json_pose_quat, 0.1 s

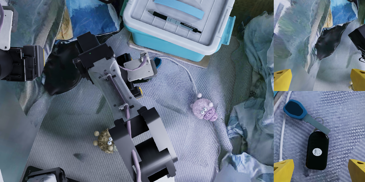R 352 63 30, 27 -41 -87, -84 -55 0, 67. L 255 285 318, 47 13 -87, 25 -97 0, 74. Camera 114 -18 954, 22 7 -97, 30 -96 0
{"right": {"position": [0.352, 0.063, 0.030], "rotation": [0.120, 0.850, -0.461, 0.226], "gripper": 0.067}, "left": {"position": [0.255, 0.285, 0.318], "rotation": [0.033, -0.960, -0.123, -0.250], "gripper": 0.074}}

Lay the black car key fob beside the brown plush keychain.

{"right": {"position": [0.361, 0.056, 0.016], "rotation": [0.129, 0.851, -0.458, 0.224], "gripper": 0.068}}
